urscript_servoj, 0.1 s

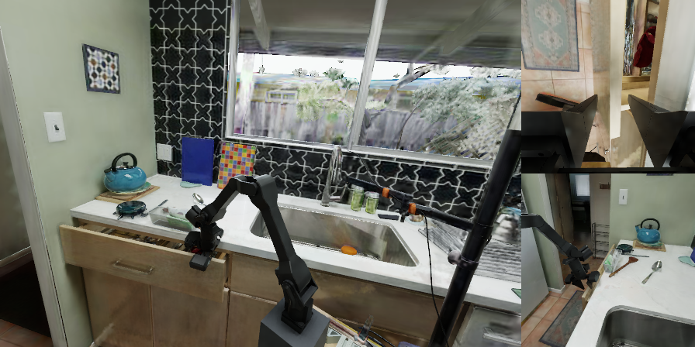R joints 1 123 71 -23 12 -29, 422 -32 -43, 25 -20 -95, 42 -86 30, 45. Camera -194 474 554, 58 -76 -28, -77 -63 9
servoj([0.0094, 2.1465, 1.2324, -0.3929, 0.2069, -0.4991])
rq_move(121)

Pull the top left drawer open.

servoj([0.0034, 2.1878, 1.2370, -0.3520, 0.2018, -0.5066])
rq_move(120)
